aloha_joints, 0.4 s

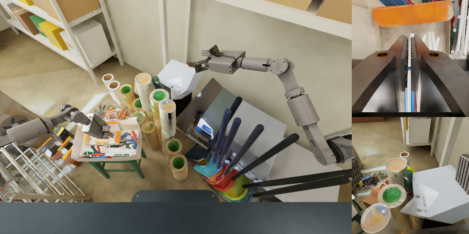R joints -69 86 92 -99 55 53 -31, 666 -84 905, 62 69 -37, 75 -66 1, 81. L joints 59 79 -52 -59 -49 54 63, 507 369 502, 14 -21 -97, -98 7 -16, 2. Torso joints 17. Base. Camera 64 -1 1357, 56 0 -83, 0 -100 0
[1.037, 1.384, -0.899, -1.028, -0.849, 0.951, 1.104, 0.03, -1.208, 1.500, 1.599, -1.734, 0.961, 0.926, -0.537, 1.00, 0.017, 0.000, 0.000, 0.000]

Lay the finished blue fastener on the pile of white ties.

[1.071, 1.334, -0.946, -1.178, -0.885, 1.011, 1.067, 0.00, -1.208, 1.500, 1.599, -1.734, 0.961, 0.926, -0.537, 1.00, 0.017, 0.000, 0.000, 0.002]
